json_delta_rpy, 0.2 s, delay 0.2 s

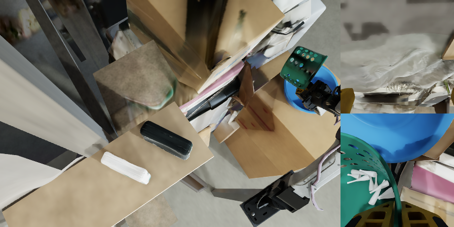R 248 -645 -173, 65 -6 -76, -25 92 -29, 4. L 192 362 191, 84 2 -54, 3 -100 0, 94. Camera 204 -45 859, 21 -13 -97, -53 -85 0

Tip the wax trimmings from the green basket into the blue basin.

{"right": {"position": {"x": -4.6, "y": -1.8, "z": -2.4}, "rotation": {"roll": 2.2, "pitch": -4.8, "yaw": -0.2}, "grip": 0.00}}
